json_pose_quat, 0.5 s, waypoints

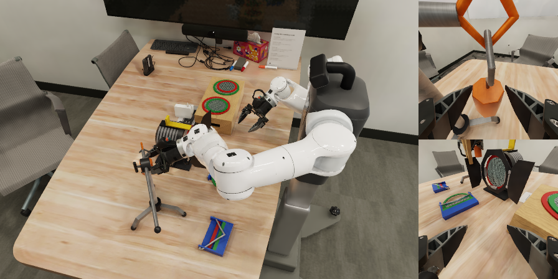R 283 -217 99, 54 62 -57, 73 -68 -6, 82. L 605 209 199, 84 34 -42, 37 -93 0, 65. Camera 182 810 1042, 19 -67 -71, -96 -27 0
{"right": {"position": [0.283, -0.217, 0.099], "rotation": [0.209, -0.819, -0.338, -0.414], "gripper": 0.082}, "left": {"position": [0.605, 0.209, 0.199], "rotation": [0.104, -0.826, -0.159, -0.530], "gripper": 0.065}}

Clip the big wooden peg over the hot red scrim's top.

{"left": {"position": [0.549, 0.188, 0.226], "rotation": [0.104, -0.829, -0.159, -0.525], "gripper": 0.067}}
